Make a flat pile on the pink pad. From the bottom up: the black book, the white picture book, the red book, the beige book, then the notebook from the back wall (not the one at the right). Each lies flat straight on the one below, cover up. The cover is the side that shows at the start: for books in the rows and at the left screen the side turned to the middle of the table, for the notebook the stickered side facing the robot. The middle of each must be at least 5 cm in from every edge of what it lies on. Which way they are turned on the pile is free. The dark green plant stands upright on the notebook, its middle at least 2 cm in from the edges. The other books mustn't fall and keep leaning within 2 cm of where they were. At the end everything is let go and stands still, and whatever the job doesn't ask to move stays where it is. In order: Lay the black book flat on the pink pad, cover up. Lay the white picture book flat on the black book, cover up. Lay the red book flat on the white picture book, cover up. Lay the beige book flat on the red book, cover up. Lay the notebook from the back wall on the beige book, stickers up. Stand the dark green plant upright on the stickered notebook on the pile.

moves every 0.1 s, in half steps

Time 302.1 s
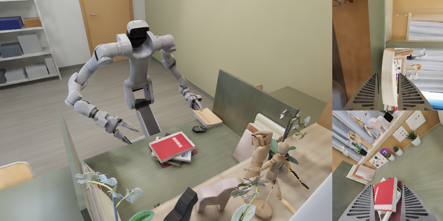C535 R455694462586540469449575458073e357663562 L570737587533507406505400494053e513652667 E500533

hold
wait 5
L505502487
L509502475
L511502467
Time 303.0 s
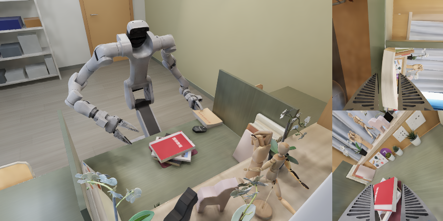C535 R455694462586540469449575458073e357663562 L570738584532508406506400493053e513652666 E500533

L511500467
L509500480500500500460
L505498491500500500460
L504498497499500497465
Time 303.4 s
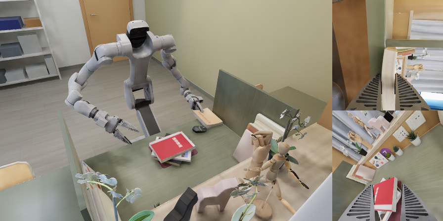C535 R455694462586540469449575458073e357663562 L571738581532508406506400493035e512653666 E500533

L503498499499498497466
L503498499498498499466
L503482499
L501464498
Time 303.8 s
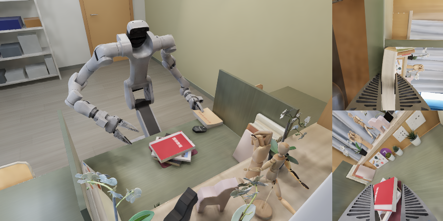C535 R455694462586540469449575458073e357663562 L572736580532508406505400493035e511652667 E500533

L498452499
L493454501
L492442498496500498490
L491432495495500497490
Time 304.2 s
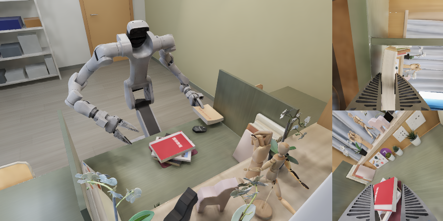C535 R455694462586540469449575458073e357663562 L571726579532507406505400495035e506647671 E500533

L487428486492500498490
L482430479492502498490
L474438463496506500490
L470444450498508499490
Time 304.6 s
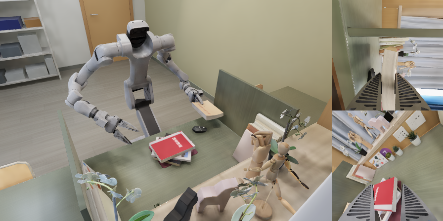C535 R455694462586540469449575458073e357663562 L566714573529503404504400497035e500641675 E500533

L468448442498510499490
L470448441498510499490
L482466466498506499490
L494484490
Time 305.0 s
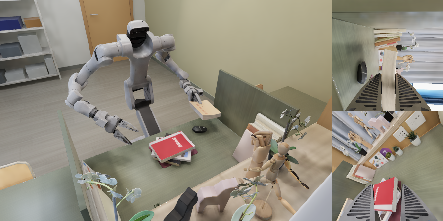C535 R455694462586540469449575458073e357663562 L562707564524503403503400498035e498639676 E500533

L502496501
L502496501
L502496501
L502496501
L502496501
L502496501
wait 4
L483500477502502501490
L463500455504504502490
L452500442506506501490
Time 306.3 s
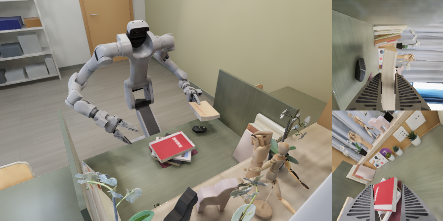C535 R455694462586540469449575458073e357663562 L557706558522504403504400496035e495639675 E500533

L452500442506506501490
L452500445506506501490
L452500445506506501490
L452498445507506499490
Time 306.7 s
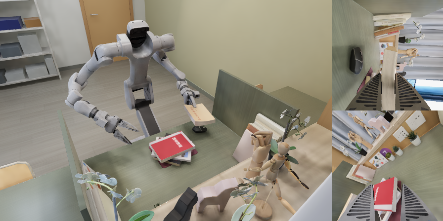C535 R455694462586540469449575458073e357663562 L548705547518508402504400492035e491640674 E500533

L451498444507506499490
L452498442506506501490
L452498442506506501490
L452496442507506499490
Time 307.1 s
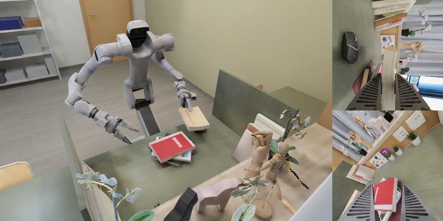C535 R455694462586540469449575458073e357663562 L539705536514513402504401488035e487641673 E500533

L454494441507506499490
L455494440506506501490
L455494440504506500490
L453494439504506500490
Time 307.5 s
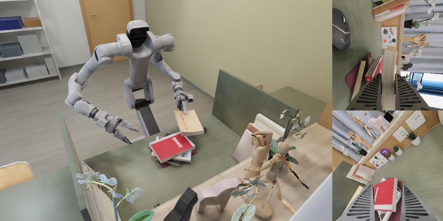C535 R455694462586540469449575458073e357663562 L529704524510517402505402483035e484644670 E500533

L455494440505506498490
L455492440505506498490
L458492439504506500490
L456494438504506500490
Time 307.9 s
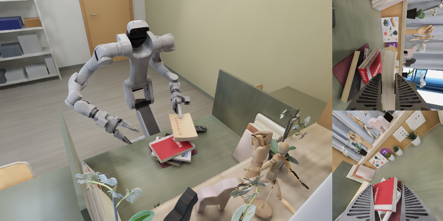C535 R455694462586540469449575458073e357663562 L520703513506521402504402479035e482649666 E500533

L455496440505506498490
L457496441507506499490
L458498439506504501490e511534474
L458496439504504500490e517536473
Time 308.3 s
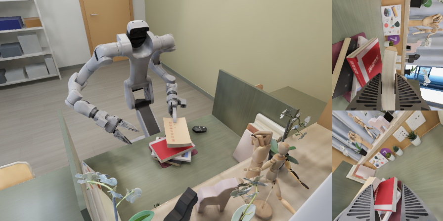C535 R455694462586540469449575458073e357663562 L510703501502525403505403475035e482655660 E500533

L464516449504506497490
L468528453504506497490
L481540472
L493540487
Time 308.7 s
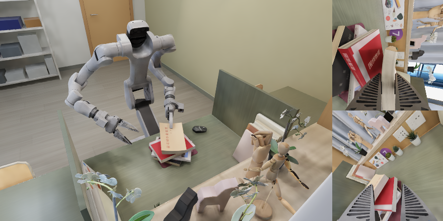C535 R455694462586540469449575458073e357663562 L505708494499527404503404473035e484660656 E500533

L500540496
L499538497e521512495
L499522497501500498514e519506499
L496506498501502498514
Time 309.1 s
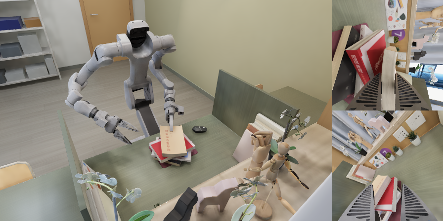C535 R455694462586540469449575458073e357663562 L506713494500527404503404473040e486662655 E500533

L496498500502502501527
L496494500502500501518
L495492504503500499522
L494492511503502499515
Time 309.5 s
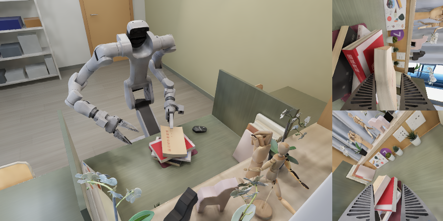C535 R455694462586540469449575458073e357663562 L506710494500526404503404474071e486661656 E500533

L494498524503502499508
L494504537
L493518546
L493530551
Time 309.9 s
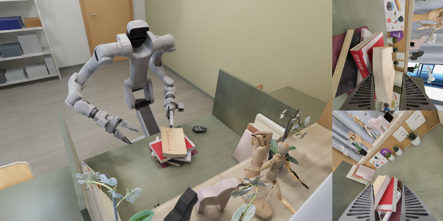C535 R455694462586540469449575458073e357663562 L506710501500526403503403474075e486656661 E500533

L493528555
L492520557
L491506559
L491496559
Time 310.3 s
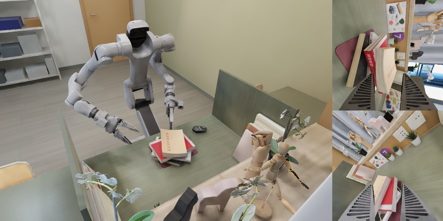C535 R455694462586540469449575458073e357663562 L507710511500526403503403474075e486649667 E500533

L491480554
L490468549
L490454540
L491448534
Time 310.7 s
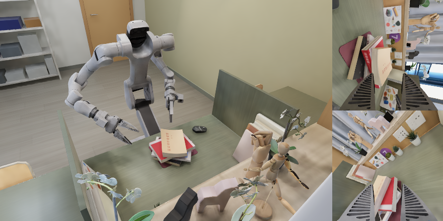C535 R455694462586540469449575458073e357663562 L507700519500526403503403474075e485639673 E500533

L491474520
L490502510
L493512505
L493512505
L494512503
L494510503
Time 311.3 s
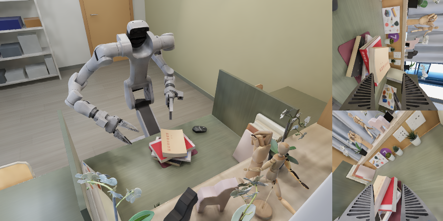C535 R455694462586540469449575458073e357663562 L506698520500527404503404473075e484635675 E500533

L495508502
L496506503
L497504501
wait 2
L509514500507490508486
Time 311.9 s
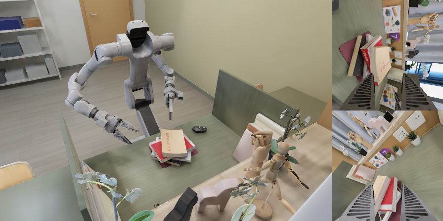C535 R455694462586540469449575458073e357663562 L505700521500528404504404472072e483635675 E500533

L522528498513482518486
L542526498516476525481
L552524496516474525489
L562520495515474522483
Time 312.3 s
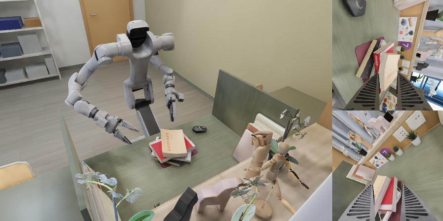C535 R455694462586540469449575458073e357663562 L512707521508541409524411462045e478637672 E500533

L565522496515474522490
L572522498515472522484e500534479
L576522498515472524490e512544477
L574524497515476524482
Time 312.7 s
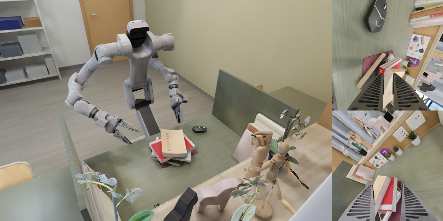C535 R455694462586540469449575458073e357663562 L524713522515554417546422457021e476644667 E500533

L575524495515476522488
L554510493509482514495
L551514493505484512490e536540483
L559532500510482515489e553550478
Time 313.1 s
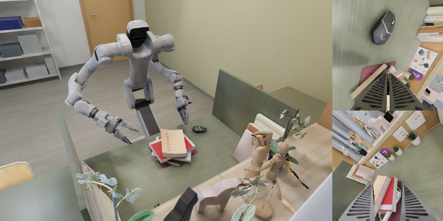C535 R455694462586540469449575458073e357663562 L535719522518563424560432457001e479653661 E500533

L555530500511484513500
L544534494508486511500
L540552497505488512500e544536478
L530540498502492508500e547522493
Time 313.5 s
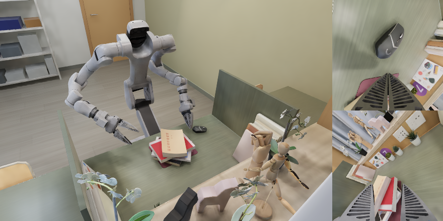C535 R455694462586540469449575458073e357663562 L542728522518569430569440459000e485660657 E500533

L522534501
L513538500
L512542504
L512536504
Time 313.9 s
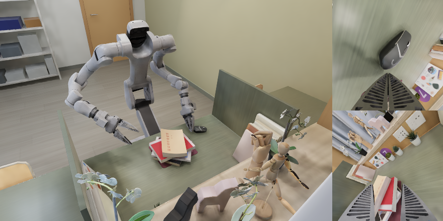C535 R455694462586540469449575458073e357663562 L545736522518570431569441459000e490661657 E500533

L518520509
L525506513e524496511
L527498512e527496512
L529500513
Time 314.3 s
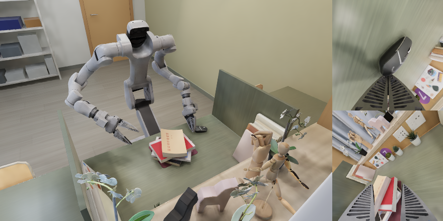C535 R455694462586540469449575458073e357663562 L549737525518569430569440459000e493661658 E500533

L532500513
L531500510
L528498508
L528498508
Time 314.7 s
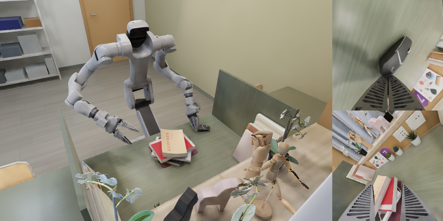C535 R455694462586540469449575458073e357663562 L554737527519569430569440459000e496660659 E500533

L516498504
L507498499e514498503
L498486492e512500502
L491474486
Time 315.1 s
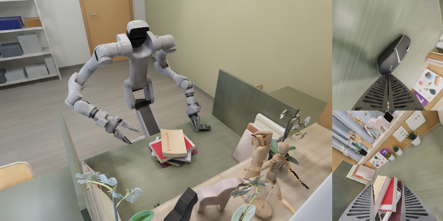C535 R455694462586540469449575458073e357663562 L555736526518569430569440459000e498660660 E500533

L497456480
L507446479
L512436473e534510491
L511434472e546510491
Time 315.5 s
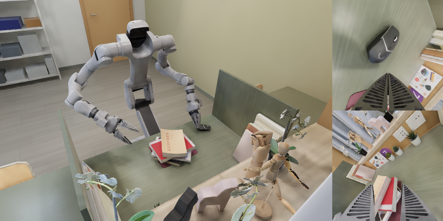C535 R455694462586540469449575458073e357663562 L555726523519570431569441459000e501661658 E500533

L508456481
L503480490
L502496496
L501496498
L501496498
hold
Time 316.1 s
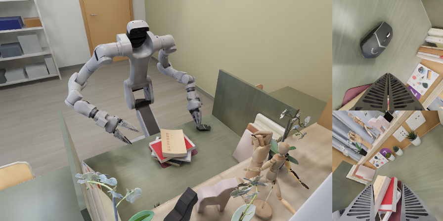C535 R455694462586540469449575458073e357663562 L556722521519569430569440459000e504662658 E500533

hold
hold
L506496472503506490514
L510494444504514480509
L515494429503520472516
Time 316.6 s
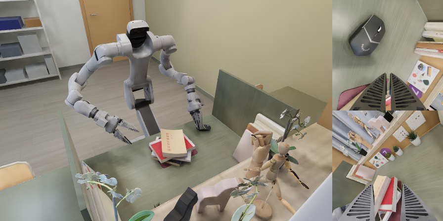C535 R455694462586540469449575458073e357663562 L557722514520569430561436454010e510665654 E500533

L521496427504522468508e589516461
L521494427504524468514e593508461
L530494432505524466510
L529496434503524465514
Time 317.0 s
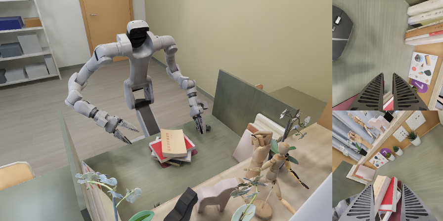C535 R455694462586540469449575458073e357663562 L560721501524566429538426444026e525667645 E500533

L529498434502524467510
L529500438504522468514
L529500438504522468509
L528500440504524468513e564490457
